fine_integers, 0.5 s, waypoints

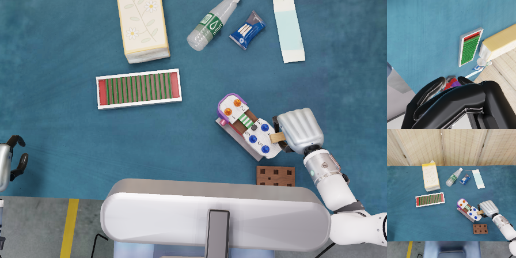R 378 -210 156, -14 48 -87, 96 29 0, 21, tips -22 103 110, -42 121 137, -43 79 92, -54 79 74, -68 84 61. L 320 420 187, 42 -61 -67, 88 9 47, 17, tips 29 97 114, 53 115 133, 49 78 87, 63 78 74, 72 83 55. Camera 209 1 1117, 19 1 -98, 3 -100 0
37795,-21045,15629,-16035,-21599,-4283,2093,-2197,10317,11024,-4156,12147,13709,-4273,7927,9247,-5429,7892,7419,-6841,8421,6140,32023,41956,18663,16970,15699,-1408,1743,2851,9745,11435,5293,11520,13329,4944,7803,8664,6329,7822,7394,7219,8349,5465

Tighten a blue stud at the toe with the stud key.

37887,-21178,15513,-15159,-22158,-4027,0,-2206,10309,11040,-4159,12220,13730,-4270,7926,9240,-5424,7891,7412,-6840,8421,6139,32029,41945,18667,16965,15694,-1407,1800,2814,9798,11355,5284,11443,13300,4944,7803,8664,6316,7817,7375,7219,8349,5465
